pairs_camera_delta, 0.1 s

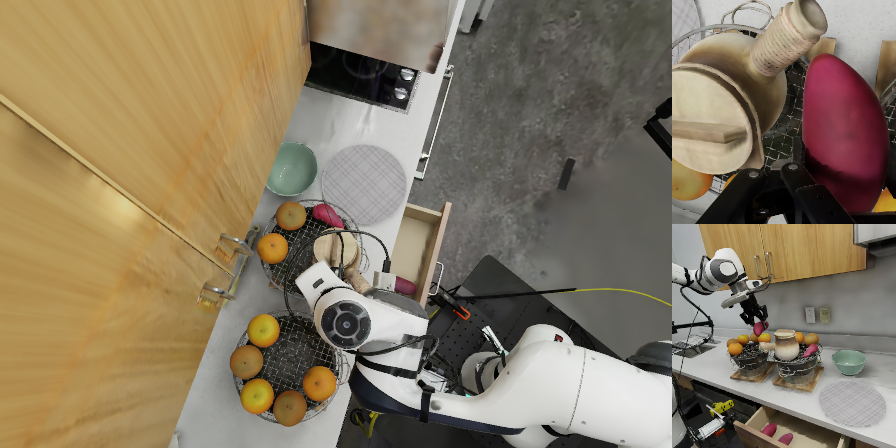R -11 158 1004, -7 5 100, -13 99 -6, 49. Camera 1510, 0 -27 -96

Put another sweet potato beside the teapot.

position x=-52 y=+8 z=+18 rotation rx=-1.9 ry=-3.3 rz=+2.5 grip=-40
